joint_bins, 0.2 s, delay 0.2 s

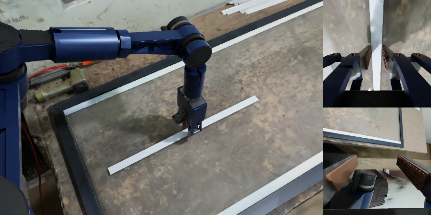R joints -82 78 148 -105 149 -37, 237 -501 324, 55 7 -83, 51 -81 28, 75. L joints 8 55 -84 88 -69 -4, 398 209 29, 0 0 -100, 85 53 0, 23. Camera 9 241 754, 54 7 -84, 7 -100 -4

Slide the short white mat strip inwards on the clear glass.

128 128 128 128 128 128 254 128 128 128 128 128 128 141
